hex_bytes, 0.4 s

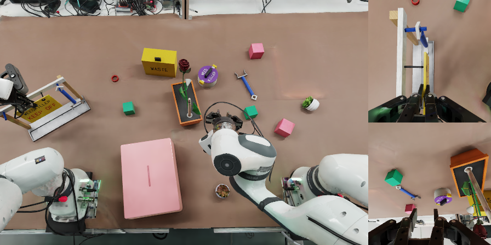R 152 814 333, 12 71 69, -99 2 16, 32. L -632 824 376, 13 98 12, 57 2 -82, 4. Camera 1045, 0 94 34, 100 0 0

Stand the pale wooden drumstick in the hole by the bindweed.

7755F28D394680493801E8047F9801800800800FFF
